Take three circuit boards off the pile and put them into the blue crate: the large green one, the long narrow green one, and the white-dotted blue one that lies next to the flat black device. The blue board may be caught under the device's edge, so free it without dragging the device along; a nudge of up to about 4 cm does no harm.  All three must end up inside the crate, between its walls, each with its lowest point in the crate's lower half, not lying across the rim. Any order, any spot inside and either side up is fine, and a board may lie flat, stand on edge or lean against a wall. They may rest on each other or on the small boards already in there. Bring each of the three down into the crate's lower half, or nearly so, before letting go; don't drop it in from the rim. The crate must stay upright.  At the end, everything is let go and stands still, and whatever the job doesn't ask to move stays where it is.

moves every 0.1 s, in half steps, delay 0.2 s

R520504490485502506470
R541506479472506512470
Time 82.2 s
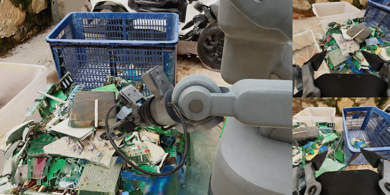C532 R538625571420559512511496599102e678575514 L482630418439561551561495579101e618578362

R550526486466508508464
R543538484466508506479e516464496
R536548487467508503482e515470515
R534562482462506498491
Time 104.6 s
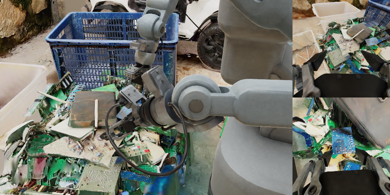C532 R494670503479593469415499553072e545533580 L482630418439561551561495579101e618578362

R516438524
R513440521
R505464511
R499488503
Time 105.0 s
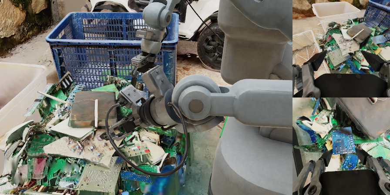C532 R498659508479593469415499553072e551526584 L482630418439561551561495579101e618578362

hold
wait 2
R502478525503510501490
R501458549503520503490
R500438572502530506490
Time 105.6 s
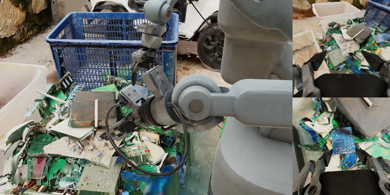C532 R498657511478593470417498556072e557523587 L482630418439561551561495579101e618578362

R500428584502536506490
R500424589502538506490
R499422587500536506490e602458520
R499430581500532506490e590460512
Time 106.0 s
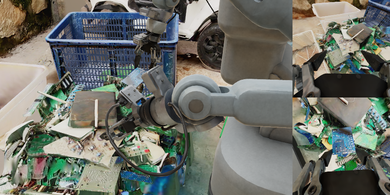C532 R498644528469593479433494574072e574517593 L482630418439561551561495579101e618578362

R498440579502530506490
R499452570500526504490
R496458562500522504490
R496462562500522504490e550478496
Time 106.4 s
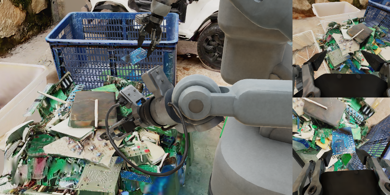C532 R498632545462592487451492587072e591512596 L482630418439561551561495579101e618578362

R496464564498520505490e545476494
R495468571498520505490
R493472572497520503490
R495476571495520504490
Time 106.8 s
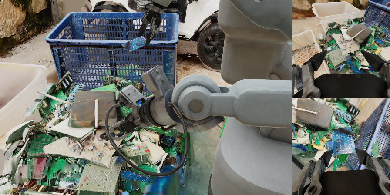C532 R498625558458590491465493593072e602510596 L482630418439561551561495579101e618578362

R493476572495520504490e534492494
R494482574495518504490e523482493
R491482577495516504490
R494488578493516503490
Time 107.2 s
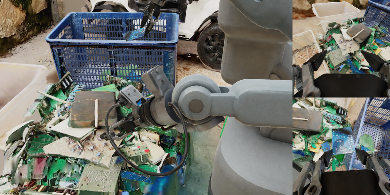C532 R498621571455589493477496597072e611511596 L482630418439561551561495579101e618578362

R492490579493516503490
R492496579493516503490e500486496
R494500578493514503490e491476495
R494508580496514502490
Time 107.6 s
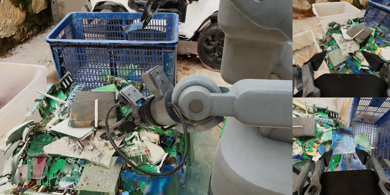C532 R496619586453588492488502599072e614511595 L482630418439561551561495579101e618578362

R494514578496516502490
R492526570496514500490
R490530569496512500490e454486500
R491540562497512499490e444486500
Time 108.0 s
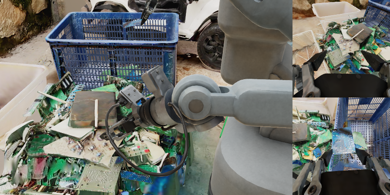C532 R496622601452587494497506600072e610509595 L482630418439561551561495579101e618578362

R496550562501512497490
R497560551502510495490
R492558544502508495490
R490560539502508495490
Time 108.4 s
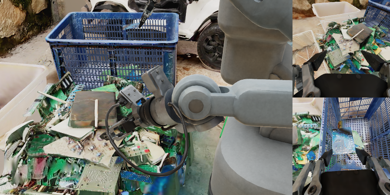C532 R494632612453588496505507600072e600509596 L482630418439561551561495579101e618578362

R491566536502508495490
R491568530504506494490
R494568526506506493490
R491568521506506493490
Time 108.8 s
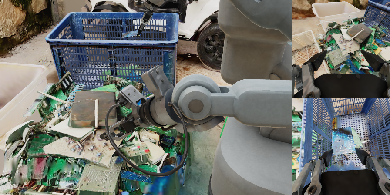C532 R492645619456590500510505599072e589514596 L482630418439561551561495579101e618578362

R492570518504504494490e460548502
R492572516506504493490e461554501
R492572518506506493490
R490570513504504494490
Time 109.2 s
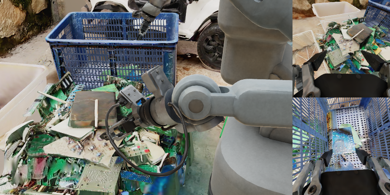C532 R491659623461592505514500599072e579522596 L482630418439561551561495579101e618578362

R491570519506504493490
R492570518506504493490
R492570516506504493490e465562489
R495542513505502496490e487542495
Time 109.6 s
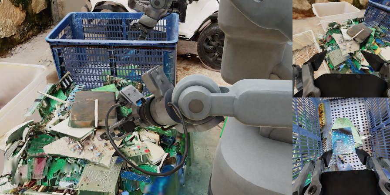C532 R490673625466594509517497599072e570532594 L482630418439561551561495579101e618578362

R496536510503502497490
R490538513503504497490
R495542509
R498534510503502497490
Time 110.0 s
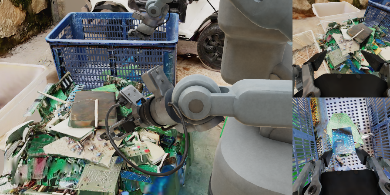C532 R489683627469594512518493598072e565540592 L482630418439561551561495579101e618578362

R496528510
R493522505504502498490
R496516506
R495512504
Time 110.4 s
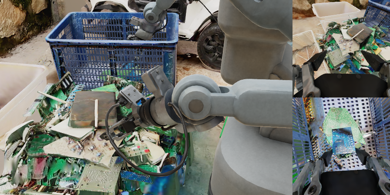C532 R488689629471595514519491598072e561546590 L482630418439561551561495579101e618578362

R495510504500502500524
R496512502500502500524
R496512502502500499521
R498512501502500499507
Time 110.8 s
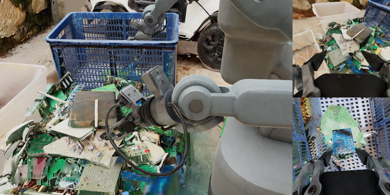C532 R488691630472595515520490597088e559548589 L482630418439561551561495579101e618578362

R496506502
hold
hold
hold
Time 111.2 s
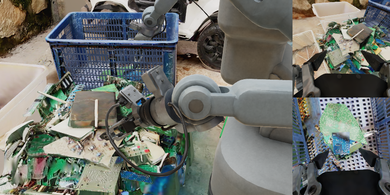C532 R488693630473595516520489597095e559549588 L482630418439561551561495579101e618578362

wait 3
R501470493497500499500
R504438488
R504404488
R509388479497498499500
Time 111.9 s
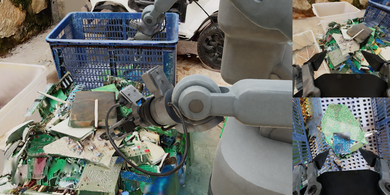C532 R488687629473595515520490597095e561544590 L482630418439561551561495579101e618578362

R506382472497498497500
R504380472e567424520
R504380472497498499500e570432516
R501380471
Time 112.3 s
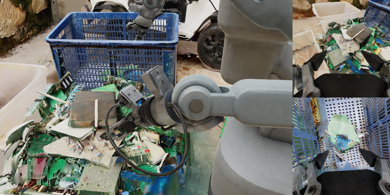C532 R490664625475596515519490598095e571527594 L482630418439561551561495579101e618578362

R500380468496498502500
R507384465
R510390450497498499496e544428490
R508396436e522406474
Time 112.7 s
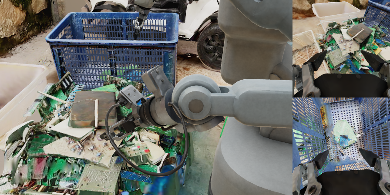C532 R492641619476596512519492598095e583514595 L482630418439561551561495579101e618578362

R514418434500496500493
R518438434502496499495
R520462429500498500492e515450479
R514472429500498500494e503452477
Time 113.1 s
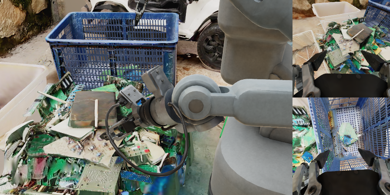C532 R494624606476596511518494598088e588501592 L482630418439561551561495579101e618578362

R516486430500498500491
R516494428500498500494
R516502424500496500492e483460475
R512506426501496502494e472456470
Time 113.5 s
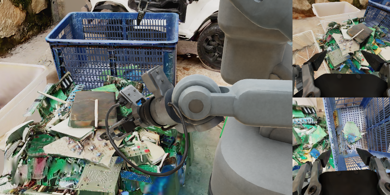C532 R496620592476596511518494598079e589493588 L482630418439561551561495579101e618578362

R518514430500498500491
R519520431500498500494
R515520427500496500492
R514522425500496500494e465488484
